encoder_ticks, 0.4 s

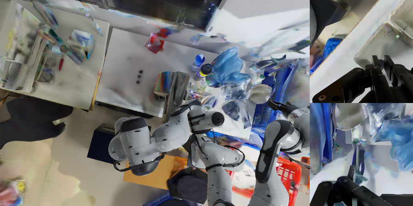R joints -10 -52 -26 -149 -7 126 -30, 341 -473 374, 49 0 -87, 0 100 1, 88. L joints -55 -1 -10 -145 -1 145 -17, 192 -163 90, 0 0 -100, 77 64 0, 14. Camera 145 144 1326, 8 1 -100, 18 -98 0
1938,1455,1748,351,1963,3485,1706,88,1424,2032,1931,393,2039,3692,1859,14

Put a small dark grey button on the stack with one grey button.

1938,1455,1748,351,1963,3485,1706,88,1423,1933,1934,439,2015,3546,1879,0
